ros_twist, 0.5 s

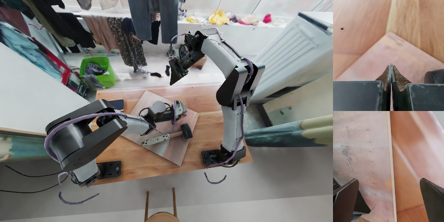R 429 -98 125, -7 71 -70, 68 -48 -55, 87. L 236 -144 56, 13 -98 -17, -99 -13 0, 1. Camera 60 5 565, 38 -8 -92, -10 -99 5

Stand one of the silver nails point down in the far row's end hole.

right_twist: {linear: {x: 0.000, y: 0.000, z: 0.000}, angular: {x: 0.00, y: 0.00, z: 0.00}}
right_gripper: {position: 0.087}
left_twist: {linear: {x: 0.000, y: 0.002, z: -0.002}, angular: {x: 0.00, y: 0.00, z: 0.00}}
left_gripper: {position: 0.000}
